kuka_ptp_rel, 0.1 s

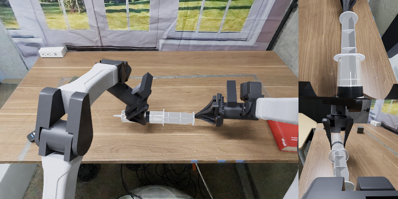R joints -9 108 61 -11 -75 -60, 399 -159 85, 29 93 -22, 96 -29 7, 0. L joints -15 132 114 -68 46 82, 417 41 67, -14 -70 -70, -98 17 3, 44. Camera -23 35 627, 69 -2 -72, -4 -100 -1

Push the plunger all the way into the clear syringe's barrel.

R: PTP_REL {A1 1.77, A2 -0.01, A3 -0.81, A4 4.00, A5 1.37, A6 3.50}
L: PTP_REL {A1 -0.05, A2 0.06, A3 0.03, A4 0.05, A5 0.02, A6 -0.04}
L: GRIP(0.0)
